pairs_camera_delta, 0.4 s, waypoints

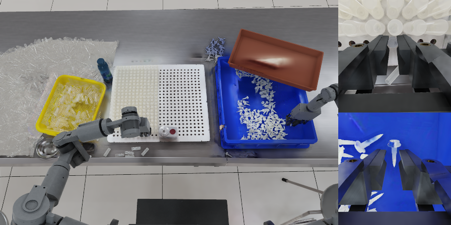R 627 55 1335, 2 36 93, 99 12 -7, 17. L -125 106 1282, 6 32 95, 100 -3 -6, 10. Camera 1271, -2 -42 -91

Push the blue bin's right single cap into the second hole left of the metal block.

R: position x=+2 y=-1 z=+0 rotation rx=-0.2 ry=+0.1 rz=-0.4 grip=-17 | L: position x=+0 y=+0 z=+0 rotation rx=-0.1 ry=-0.1 rz=-0.1 grip=+1
